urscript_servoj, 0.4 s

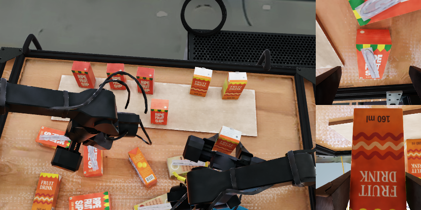R joints 8 116 73 -82 53 -49, 103 -192 106, 84 -24 -50, 27 96 -1, 48. L joints 13 117 84 -86 -11 18, 90 214 76, 7 50 -86, -99 14 0, 72. Camera -160 -30 848, 42 2 -91, 8 -100 1
servoj([0.1369, 2.0294, 1.2731, -1.4353, 0.9252, -0.8512]) # right
rq_move(101) # right
servoj([0.2264, 2.0495, 1.4696, -1.4941, -0.1852, 0.3222]) # left
rq_move(26) # left

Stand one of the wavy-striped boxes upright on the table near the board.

servoj([0.1301, 2.1012, 1.2428, -1.3256, 0.9209, -0.8697]) # right
rq_move(156) # right
servoj([0.2507, 2.0469, 1.2802, -1.3021, -0.2008, 0.3513]) # left
rq_move(24) # left
